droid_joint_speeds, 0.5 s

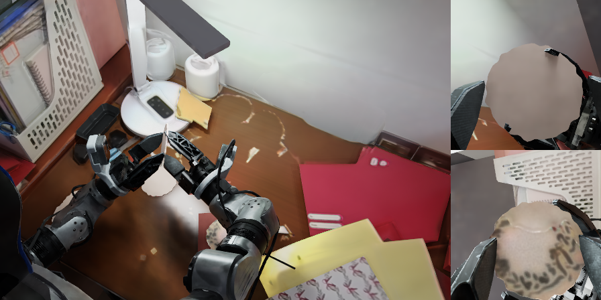R joints -63 -10 5 74 81 70 44, 350 53 163, 27 95 18, -14 22 -97, 65. L joints -14 11 -8 12 -51 -15 -43, 343 64 164, 71 -51 48, -70 -55 45, 81. Camera 19 -239 759, 51 27 -82, 47 -88 0

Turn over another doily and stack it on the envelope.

[-0.03, -0.13, 0.10, 0.07, -0.12, 0.00, 0.15, 0.35, 0.06, 0.11, 0.04, 0.03, -0.01, 0.03, -0.06, 0.00]
